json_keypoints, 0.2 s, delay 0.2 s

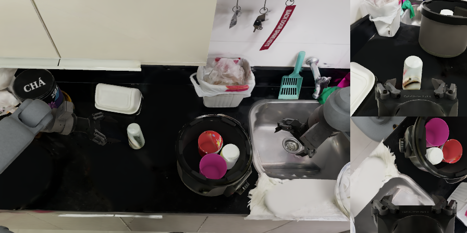R 417 -331 485, 16 11 -98, 69 69 20, 90. L 496 233 344, 19 -76 -62, -96 -26 3, 82. Camera 29 10 1308, 49 1 -87, 5 -100 2
{"right": {"points": [397.2, -344.8, 602.6, 378.9, -369.4, 474.2, 455.0, -293.4, 495.7]}, "left": {"points": [473.2, 323.8, 418.7, 446.7, 219.5, 345.0, 545.2, 246.3, 342.4]}}

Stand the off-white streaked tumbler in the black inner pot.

{"right": {"points": [397.2, -344.6, 602.6, 378.7, -369.6, 474.3, 455.2, -293.1, 495.7]}, "left": {"points": [470.1, 326.0, 411.0, 444.3, 223.2, 335.0, 542.9, 249.7, 334.3]}}
